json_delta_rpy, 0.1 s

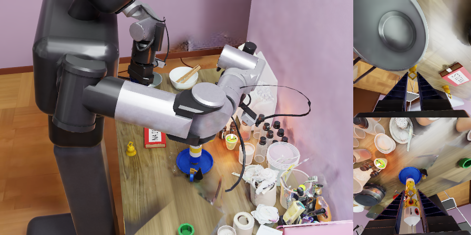R 353 -45 166, -16 6 -99, -49 -87 2, 37. L 139 317 55, -15 -10 -98, 58 -82 -1, 26. Camera 104 -983 1110, 11 73 -67, 99 -14 0

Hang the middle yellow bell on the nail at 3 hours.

{"right": {"position": {"x": 1.7, "y": -1.2, "z": 1.6}}, "left": {"position": {"x": 5.3, "y": -8.1, "z": 3.7}, "rotation": {"roll": 0.2, "pitch": 0.0, "yaw": -0.4}, "grip": 0.00}}
